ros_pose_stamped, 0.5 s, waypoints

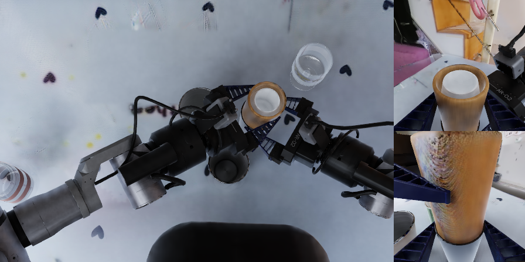R 402 -109 104, 49 86 -12, 87 -49 -1, 75. L 402 -117 181, 50 -86 -13, -87 -50 -2, 69. Camera 127 8 1145, 22 1 -98, 2 -100 0
right_pose: {position: {x: 0.4020, y: -0.1093, z: 0.1038}, orientation: {x: -0.647, y: -0.374, z: -0.572, w: 0.337}}
right_gripper: {position: 0.0749}
left_pose: {position: {x: 0.4022, y: -0.1169, z: 0.1809}, orientation: {x: 0.650, y: -0.381, z: 0.573, w: 0.324}}
left_gripper: {position: 0.0688}

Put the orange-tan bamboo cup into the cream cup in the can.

right_pose: {position: {x: 0.4033, y: -0.1104, z: 0.1029}, orientation: {x: -0.648, y: -0.374, z: -0.572, w: 0.335}}
right_gripper: {position: 0.0588}
left_pose: {position: {x: 0.4024, y: -0.1180, z: 0.2142}, orientation: {x: 0.648, y: -0.379, z: 0.574, w: 0.326}}
left_gripper: {position: 0.0549}
